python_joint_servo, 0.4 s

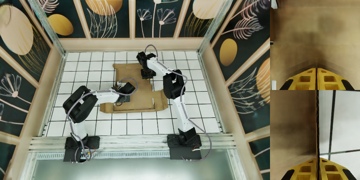R joints 27 140 120 -67 14 23, 451 -126 34, 15 -20 -97, 2 -98 20, 1. L joints -46 107 57 -20 -21 -43, 304 72 16, 47 1 -88, 2 -100 0, 0. Camera -165 5 951, 49 -2 -87, -2 -100 1
right.servo_j([0.478, 2.440, 2.095, -1.169, 0.238, 0.405])
right.gripper.move(0.001)
left.servo_j([-0.796, 1.876, 0.999, -0.354, -0.360, -0.755])
left.gripper.move(0.000)

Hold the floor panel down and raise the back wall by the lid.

right.servo_j([0.504, 2.270, 1.892, -1.051, 0.291, 0.438])
right.gripper.move(0.000)
left.servo_j([-0.796, 1.885, 0.998, -0.351, -0.352, -0.756])
